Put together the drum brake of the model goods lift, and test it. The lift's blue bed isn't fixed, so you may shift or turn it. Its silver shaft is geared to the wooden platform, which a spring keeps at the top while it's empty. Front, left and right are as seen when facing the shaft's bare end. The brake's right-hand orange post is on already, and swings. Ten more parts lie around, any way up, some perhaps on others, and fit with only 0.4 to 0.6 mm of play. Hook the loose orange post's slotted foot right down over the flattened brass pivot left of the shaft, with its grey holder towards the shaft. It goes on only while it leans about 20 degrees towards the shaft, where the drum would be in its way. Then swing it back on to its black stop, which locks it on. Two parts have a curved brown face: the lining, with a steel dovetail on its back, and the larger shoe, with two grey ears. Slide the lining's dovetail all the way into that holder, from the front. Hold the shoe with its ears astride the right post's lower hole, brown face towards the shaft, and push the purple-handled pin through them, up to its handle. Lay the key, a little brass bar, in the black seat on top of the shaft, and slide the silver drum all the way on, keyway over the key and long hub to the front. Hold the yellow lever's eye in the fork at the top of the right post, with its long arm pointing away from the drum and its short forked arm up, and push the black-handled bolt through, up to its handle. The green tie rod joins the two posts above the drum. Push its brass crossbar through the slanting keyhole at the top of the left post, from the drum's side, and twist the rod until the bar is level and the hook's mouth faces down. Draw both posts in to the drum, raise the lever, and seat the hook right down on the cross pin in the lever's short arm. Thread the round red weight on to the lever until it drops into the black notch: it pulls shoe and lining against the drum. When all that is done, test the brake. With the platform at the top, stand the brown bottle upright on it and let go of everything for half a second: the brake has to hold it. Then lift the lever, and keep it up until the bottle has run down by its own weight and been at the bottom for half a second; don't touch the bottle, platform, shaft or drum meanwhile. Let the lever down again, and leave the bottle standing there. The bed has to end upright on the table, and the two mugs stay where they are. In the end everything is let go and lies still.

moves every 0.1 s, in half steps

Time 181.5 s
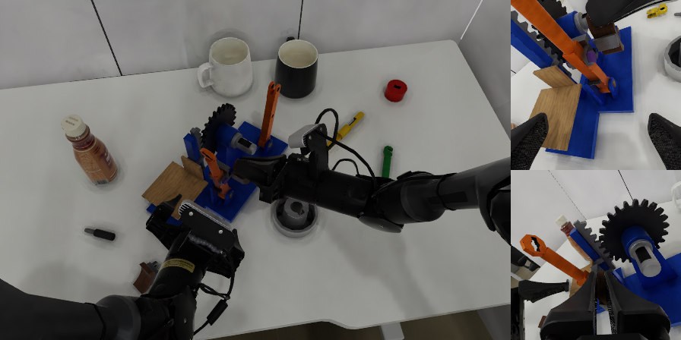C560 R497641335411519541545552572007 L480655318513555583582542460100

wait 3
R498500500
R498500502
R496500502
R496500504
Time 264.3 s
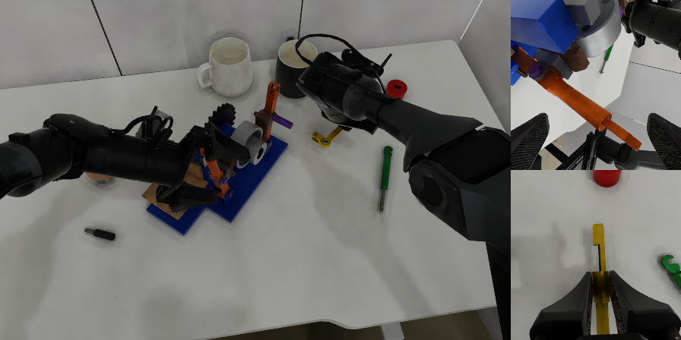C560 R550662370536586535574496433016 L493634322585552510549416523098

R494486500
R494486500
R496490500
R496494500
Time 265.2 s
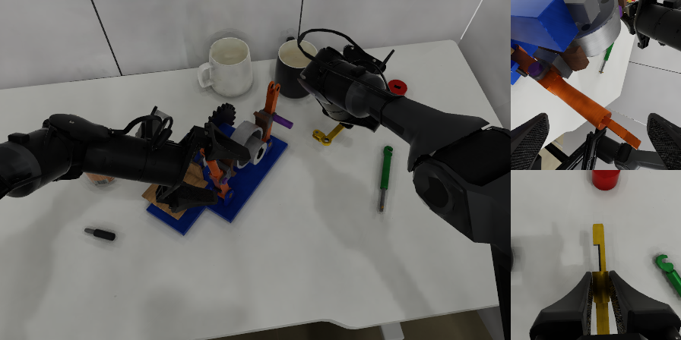C560 R550658369535587536576497435016 L493634322585552510549416523098

R479444479510472505490 L479472487508496500500
R471440474514464507490 L460450470520494501487
R472442464514458505490 L443432453528490502487
R474448463514458503490 L435434442534490504476
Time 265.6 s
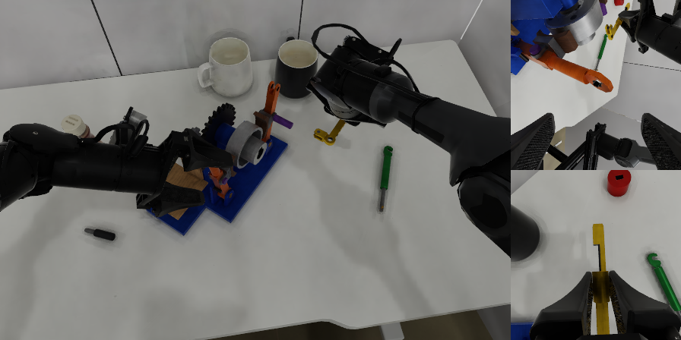C560 R546646364524585547586504449016 L487625316584550518548414516082

R474456467514460503490 L439446443534490506482
R476464469512462503490 L443460443532490508491
R483480479508474500490 L460476464522492505500
R481484477508472500490 L460494460524492509472
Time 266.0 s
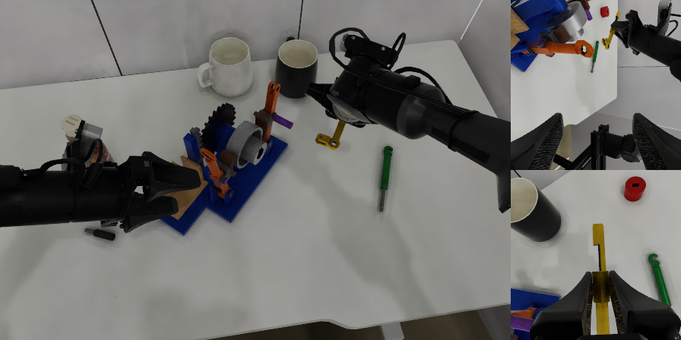C560 R544640359513583554593508464016 L480618307583548529549413505062

R478482471510470501490 L453508449525490513472
R476480467510466501490 L449514443529490516485
R472480464512464503490 L454540461521496517485
R472482464512464503490 L461566480511500521486
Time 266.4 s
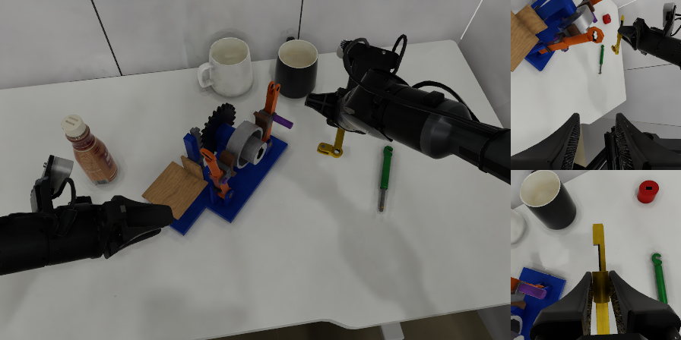C560 R541636354505581559597511478016 L474620299579549537554416496035

R472486464512464503490 L466580490505502522493
R466486456514460503490 L476558497503502516500
R461486450516454503490 L484536499501500510500
R455488443518450503490 L490518501502500506500
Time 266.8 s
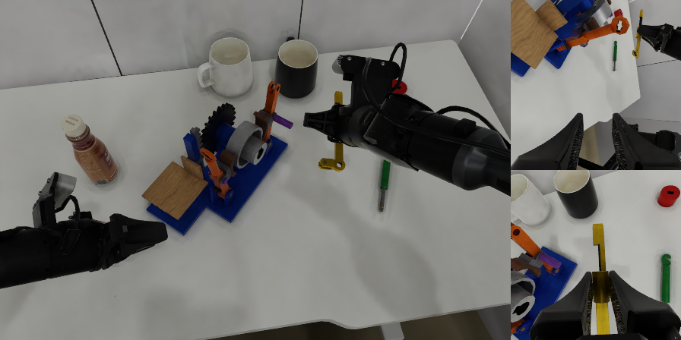C560 R537632347489576564599514501016 L470628298576554537560420493028

R451490443518448503490 L492512502
R447494441518448503490 L492512502
R445498441518448503490 L492510502
R443500441518446503490 L494510502
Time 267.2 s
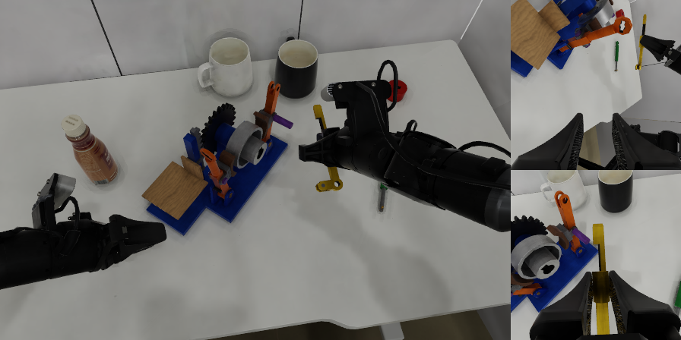C560 R530631338470570565595514528016 L470629298575555537561421493028

R443502441518446503490 L496506500
R439502439518448505490 L498504500
R437504436516448507490
R435506436516448507490
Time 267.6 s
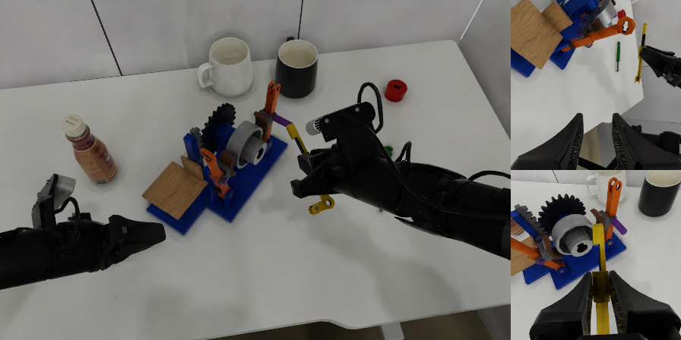C560 R523631330454564561585513550016 L469629298575555537561421494028

R433506436518448507490
R431508436518448509490
R430508434518448509490
R427508436515450511490
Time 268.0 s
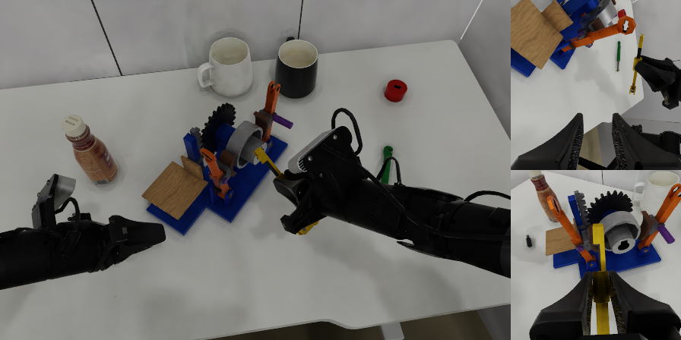C560 R513631322436557552568508573016 L469630298575555537561421494028

R425514436511450511490
R425520436511450513490
R424524434511448513490
R425526436511450513490
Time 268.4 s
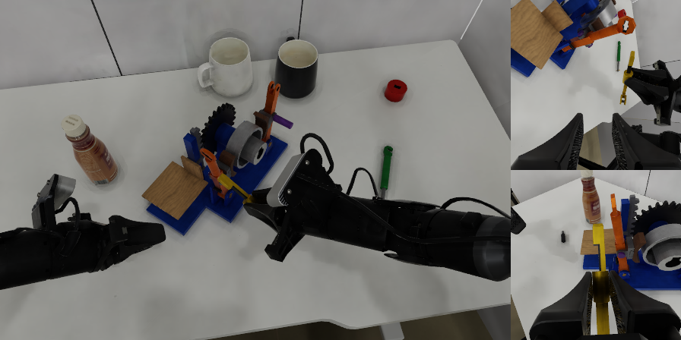C560 R500633313420548536544505590016 L469630298575555537561421494028

R433524442509456513490
R443520449507462512490
R452516459505470510490
R458510468503476510490
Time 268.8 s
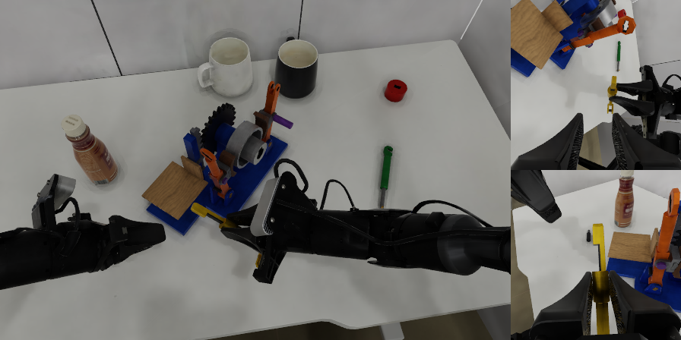C560 R492637306413544523527503596016 L469630298575555537561421494028

R463508474503480510490
R469506476501482510490
R473506478502484508490
R477504481502486508490
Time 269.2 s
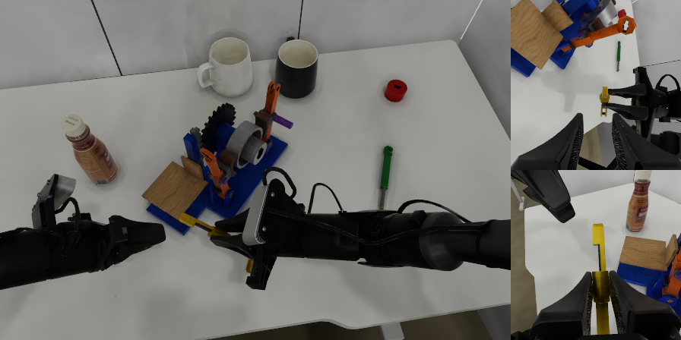C560 R488638305411541517520502598016 L469630298575555537561421494028

R477504481502486508490
R477506481500486508490
R479504483500488508490
R485502485500490506490
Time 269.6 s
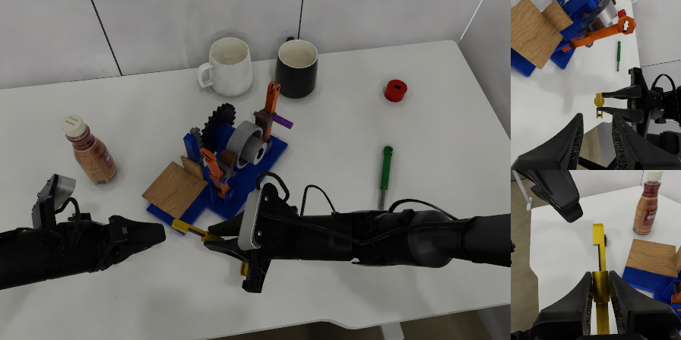C560 R486639303409539513515502599016 L469630298575555537561421494028

R489500487500494506490
R491500487498494504490
R493500490498494504490
R493500490498496504490
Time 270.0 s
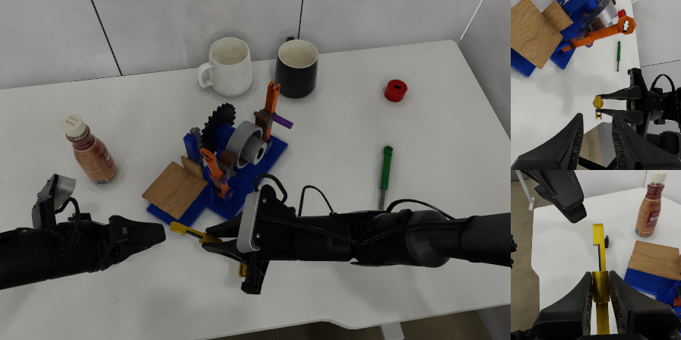C560 R485639302409539512513501599016 L469630298575555537561421494028

R494500492
R496500496
hold
hold
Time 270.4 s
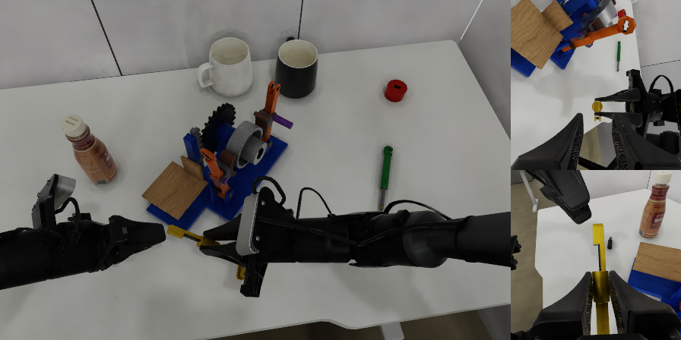C560 R484639301408538510512502599016 L469630298575555537561421494028

hold
hold
L512508505
L522516509500500498500
L521516511
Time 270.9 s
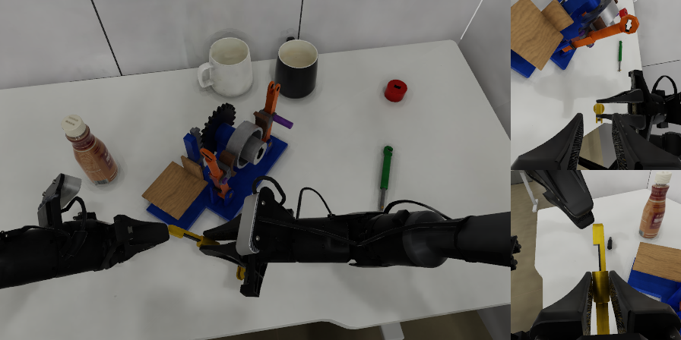C560 R484639301408538510512502599016 L470631299574556537562422493028

L521514511
L520512509
L520512507
L514508503
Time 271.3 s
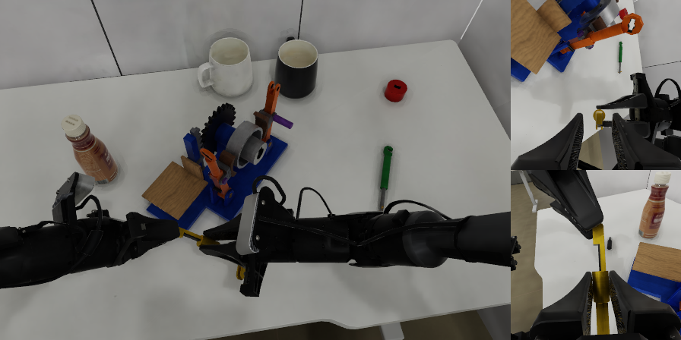C560 R484639302408538511512502599016 L473633301574555537562422493028

L514508503
L514508503
L516510503
L516510505
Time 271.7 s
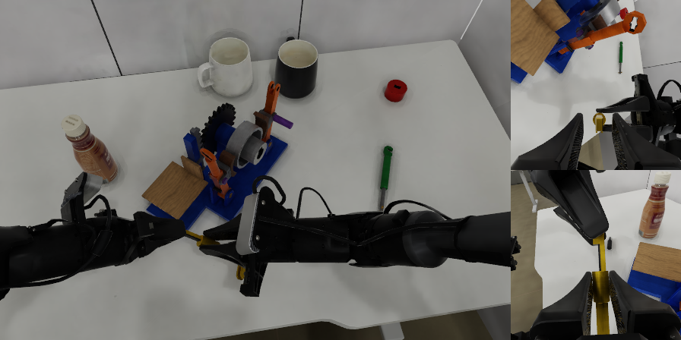C560 R484639302408538511512502599016 L475635302574555537562422493028

L512506503
L508502500
L504500498
L504500498
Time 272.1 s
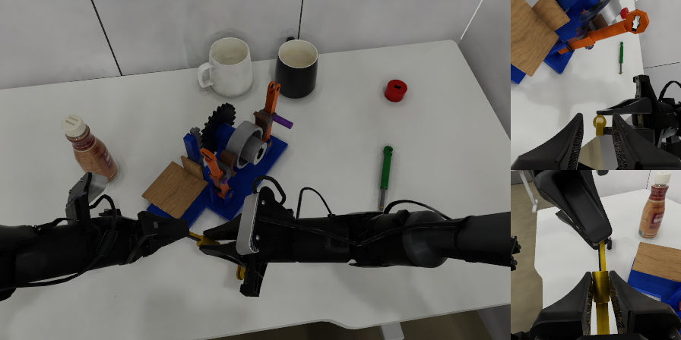C560 R484639302408538511512502599016 L476635302574555537562422493028

L504500498
L504500498
hold
hold
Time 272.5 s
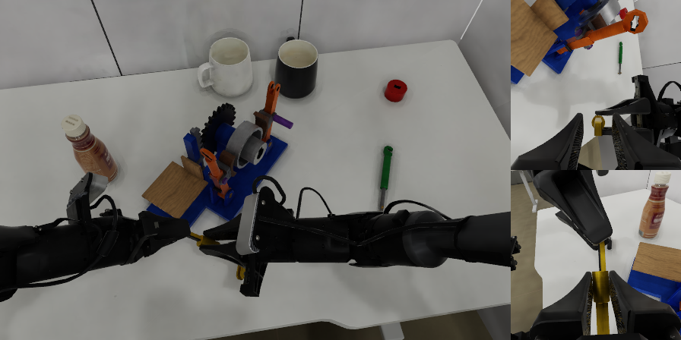C560 R484639302408538511512502599016 L476635302575555537561421494028

hold
hold
L500500498500498500473
L500500500500498500473
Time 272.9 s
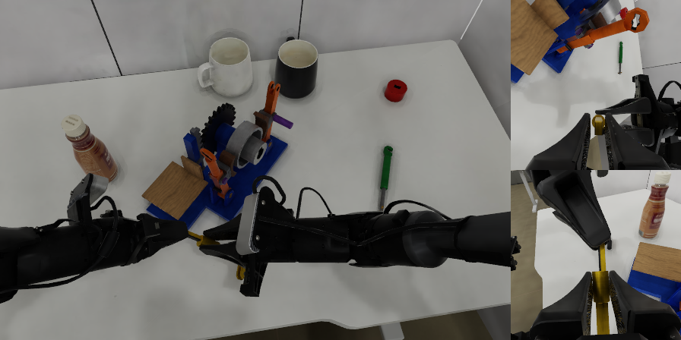C560 R484639302408538511512502599016 L476636302575555537561421494014

L500498500500500498487
L498498500500500500495
L498498500502500500495
L500498500500500500495
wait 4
R500498500500500500516
R500498500500500500516
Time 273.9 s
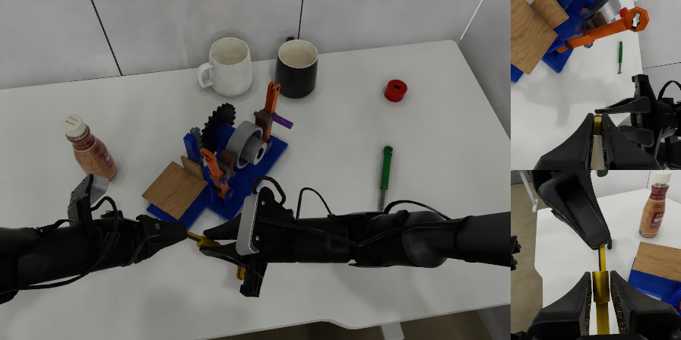C560 R484639302408538510512502599024 L476636302575555537561421494007

R500500500500500500512
hold
hold
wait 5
R528490498
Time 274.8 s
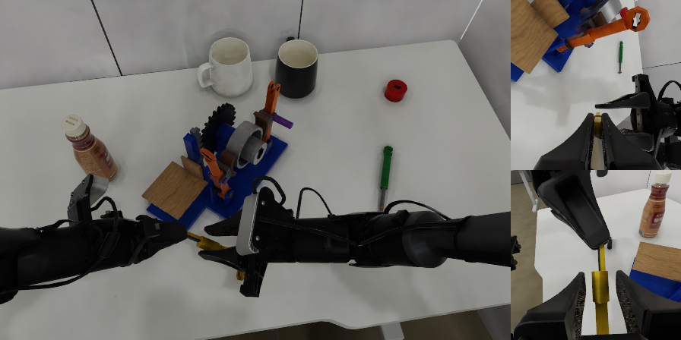C560 R484639301408538511512502599030 L476636302575555537561421494007

R556480495
R568490494494500498500 L489496473494494498495
R568508496486498495500 L479496445488488497495
R560522495482498495500 L474498426482484497495
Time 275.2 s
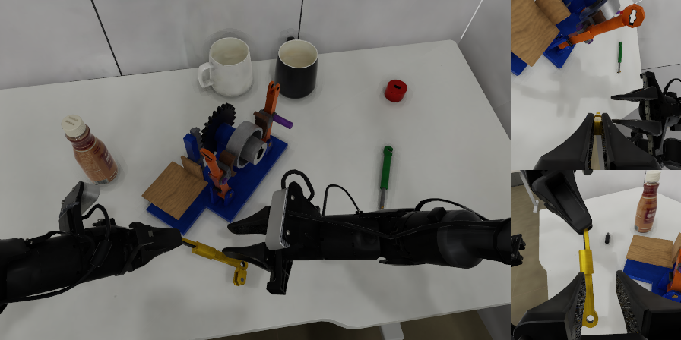C560 R494637302408539510513506599030 L475634297574555539561421498007

R562538493472498494507 L480508425472484498495
R567548490466498494507 L486512429464486500495
R553540491470498494500 L493514448468490500495
R531530488480496495500 L498514460464492502495
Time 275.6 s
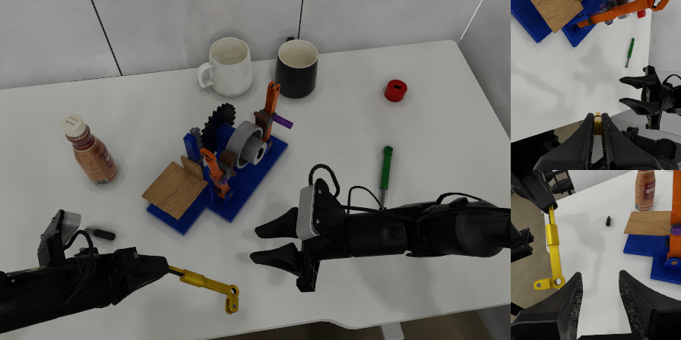C560 R503642301409541504513520597036 L472634288570561537561422515007

R513516489490498497500 L504514464460494506495
R506510492 L507510474456492508495
R506510494 L509506486455490512495
R506510496 L512506503455488516495
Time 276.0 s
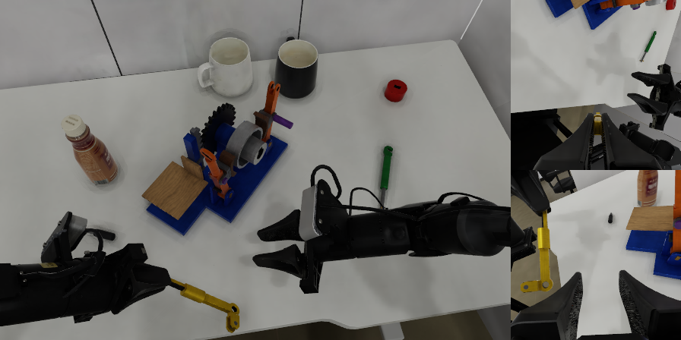C560 R503643301409541503513522597036 L472635285565571526563430534007

R506510496 L515508513455486518495
R504508498 L523510525459484522495
R502506498 L530512534461482526495
L542516546466480528495
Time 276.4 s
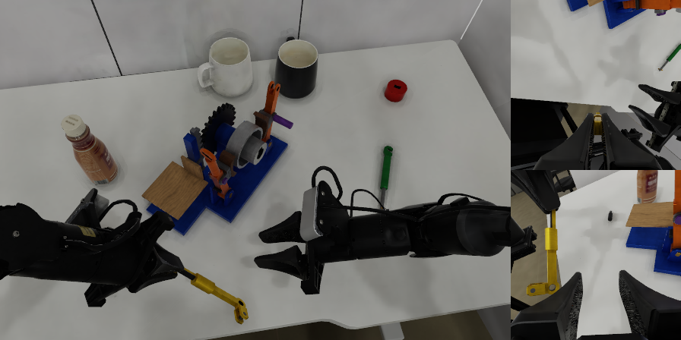C560 R504644300409542502513523596036 L476635289554583514567448553007

L545518549472478529495
L538518540481482523495
L534518530485486517495
L533518522489490513495
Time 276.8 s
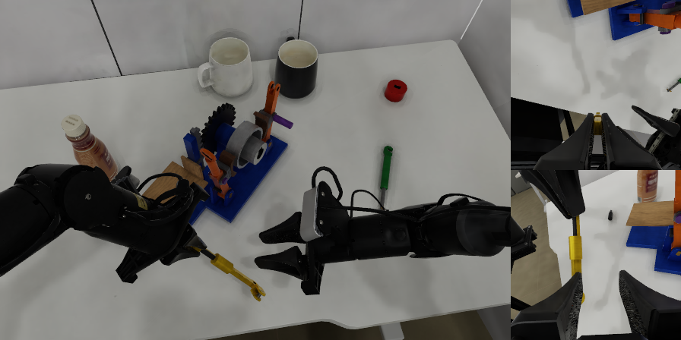C560 R504644300409542502513523596036 L483637296542590510566462564007

L531516520493492512495
L527514516495492510495
L521514513496494508495
L519512511496496508495
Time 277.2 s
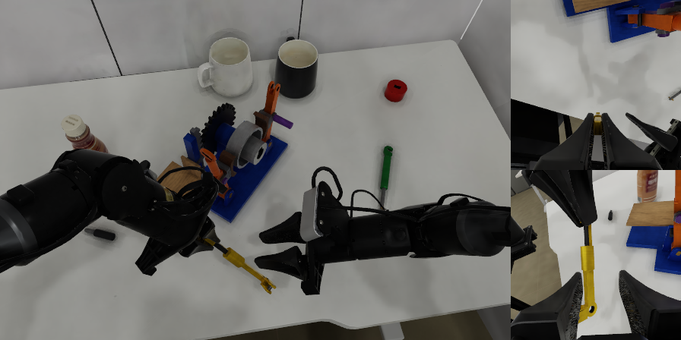C560 R504644300409542502513523596036 L487639299538592509565467568007

L518510509496496506495
L518510507498496506495
L516510507498496506495
L516510507498498506495
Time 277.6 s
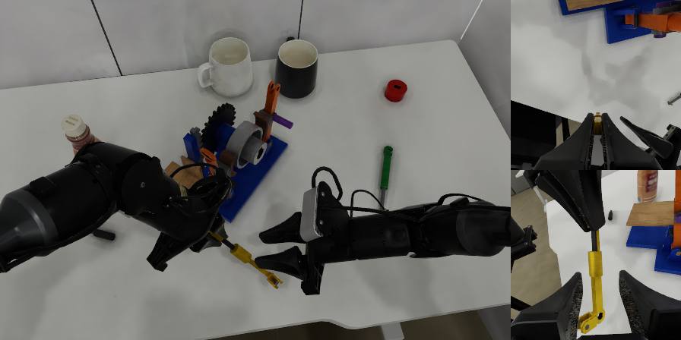C560 R504644300409542502513523596036 L489640301535593509564469570007

L510508505
L506508500
L504506498
L504506498
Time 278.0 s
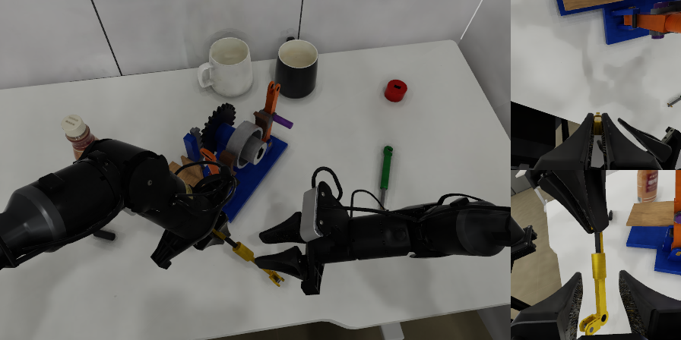C560 R504644300409542502513523596036 L490640301534594509564470570007

L502506498
L502506498
L502506498
L502504498
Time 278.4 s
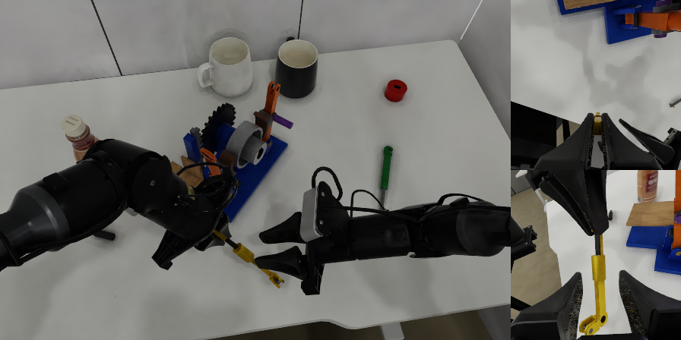C560 R504644300409542502513523596036 L490641301534594509565470570007

hold
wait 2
R486506499
R474510499
R474508501500498500500
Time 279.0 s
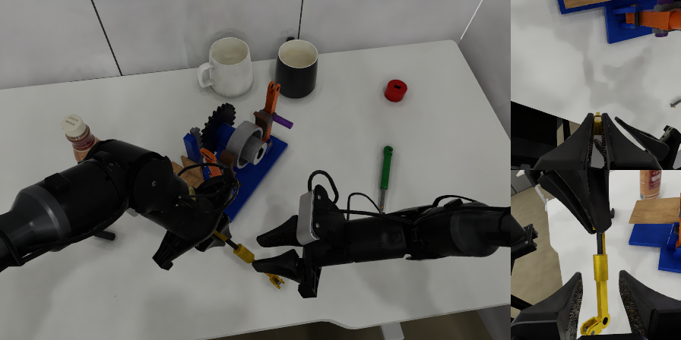C560 R503646299409542501512524596036 L490641301533594508565471570007

R472506506
R473504511
R473504511
R481502513
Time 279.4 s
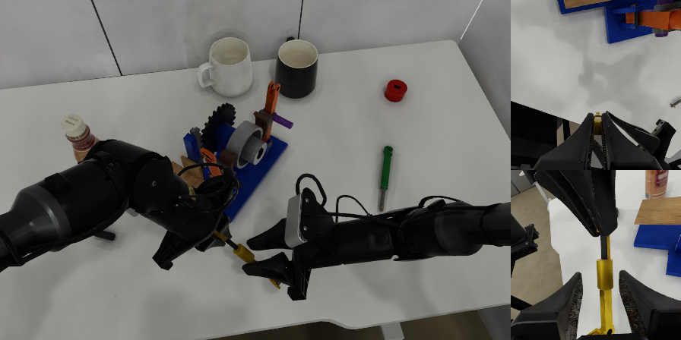C560 R499647299409542499511525596036 L490641301533594508565471570007

R483502513
R481502513
R479502511
R479502511
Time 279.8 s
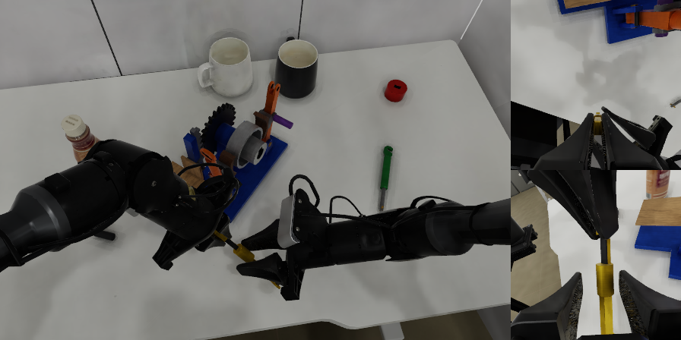C560 R497648299409542500511525596036 L490641301533594508565471570007

R485502511
R489500511
R491498512
R493496512
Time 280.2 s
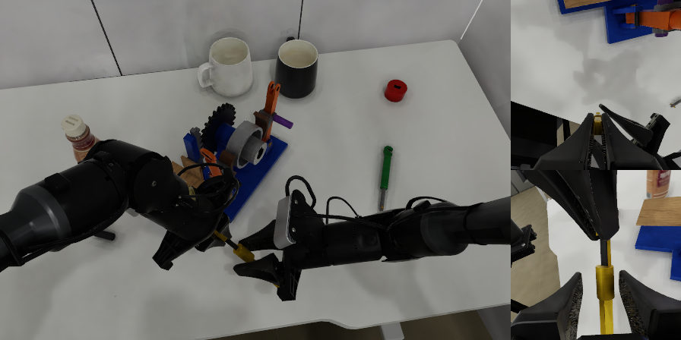C560 R496649299409542500511525596036 L490641301533594508565471570007

R493496512
R493496512
R496496508
R498498506
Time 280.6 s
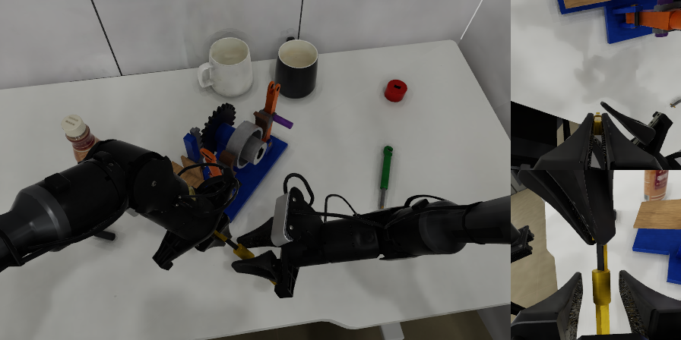C560 R496648300409542501512523596036 L490641301533594508565471570007

hold
hold
hold
R500500500500502500464
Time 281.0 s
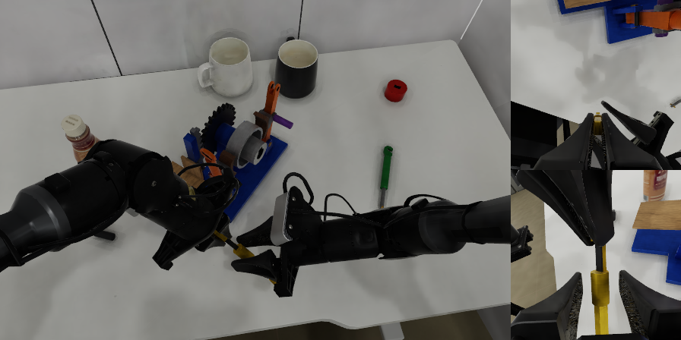C560 R495648300409543501512523597029 L490641301533594508565471570007

R500500500500500500464
R500500498500500500479
R502500500500500500485
R502500500500500500485
R500500500500500500485
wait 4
L500500500500500500516
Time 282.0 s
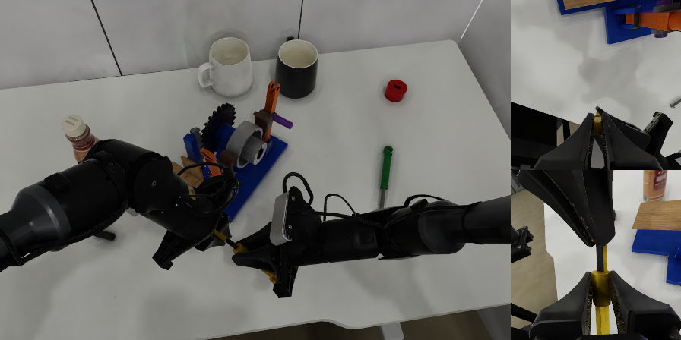C560 R495648300409542501512523596016 L490641301533594509565471570008

L500500500500500500516
L500500500500500500511
hold
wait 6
L488472497
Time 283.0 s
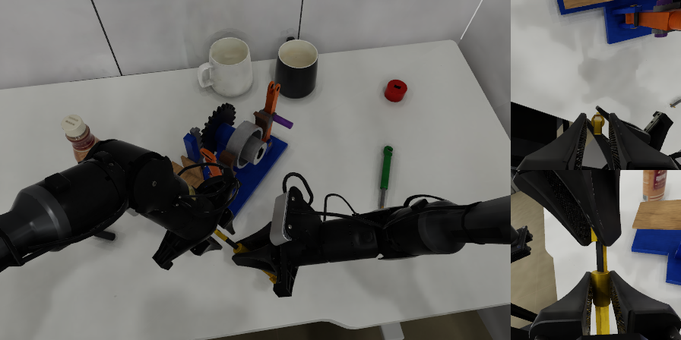C560 R495648300410543502513523596016 L490641301533594509565470570021

L478444495
L478446495
L466466490504512506500
L453488485507526510500
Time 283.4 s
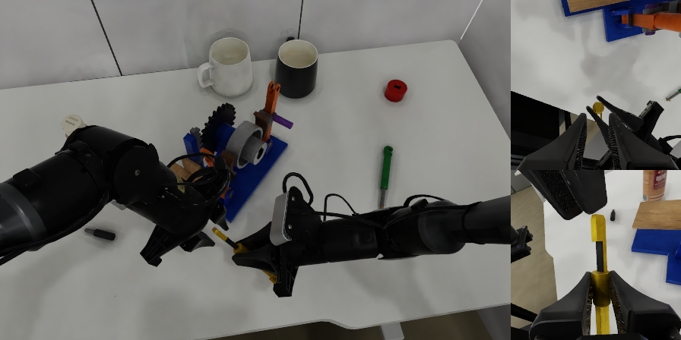C560 R495648300410543502513523596016 L488634300534594508566471569021

R508494529502514498490 L449502485511536515500
R519488557502528496490 L447516481511542517500
R519486559502528494490 L457518484507532514500
R526482572502534494490 L459520484507534512500
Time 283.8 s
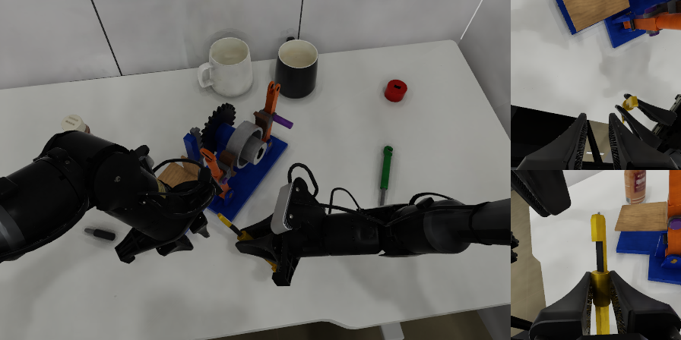C560 R497648305411544510521522595016 L481635298529595508579471553021

R530480580502540494490 L457522484507536512500
R526480570502534496490 L463518486507532510500
R530478572500536498490 L461520484507534512505
R536474576500540498490 L457520484507536514505
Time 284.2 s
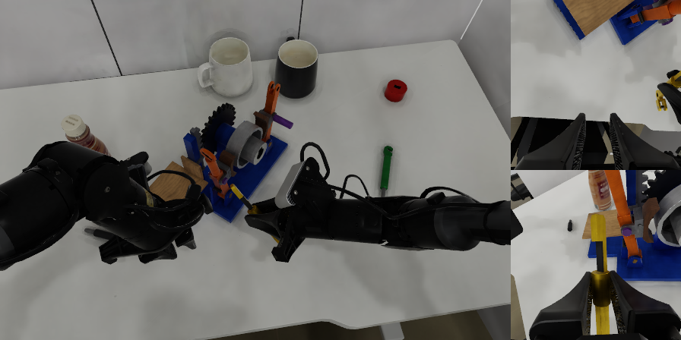C560 R502645316416547527540520589016 L475638296525597506590475535024

R533478564500534498490 L465516486505530510500
R538474566498536498490 L463518486505534510500
R544472571496540498490 L459520484507538512500
R537476558496534500490 L465516486505532510500
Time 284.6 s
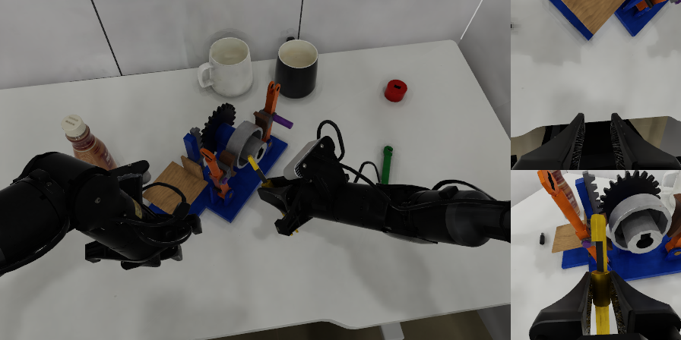C560 R508642326424550542557519580016 L470640294521598505596479517025

R543476560494538502490 L465516488505534510500
R551474565494540502490 L463518488507538510500
R541476550496532502490 L468516490506530508500
R547474551492536502490 L466516490505534510500
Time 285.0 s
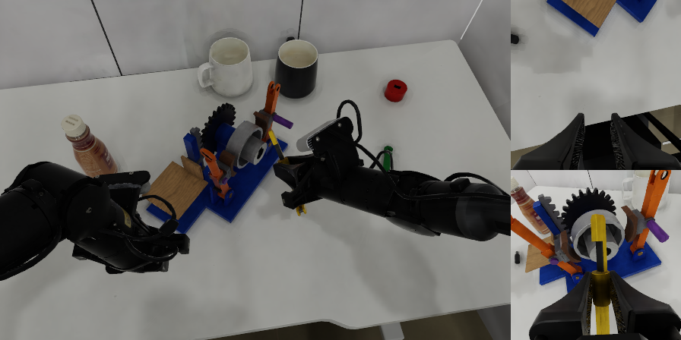C560 R514640334433551554571522567016 L465643292517599503599483498025

R551472553490540503490 L464518490505538510500
R561470559486546505490 L461520488507546512505
R565470560486548507490 L459520488507550512505
R565470554481548509490 L459520490505550512500
